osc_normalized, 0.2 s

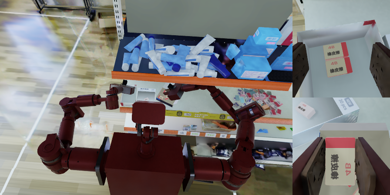R 513 -109 91, 28 63 -72, 90 -43 -2, 20. L 538 160 83, 67 -16 -72, -17 -98 6, 47. Camera -167 -1 1029, 55 2 -83, 7 -100 2

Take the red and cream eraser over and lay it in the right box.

[0.003, 0.024, -0.030, -0.032, 0.009, 0.003, 0.78, 0.005, -0.001, -0.026, 0.021, 0.014, 0.041, -0.26]
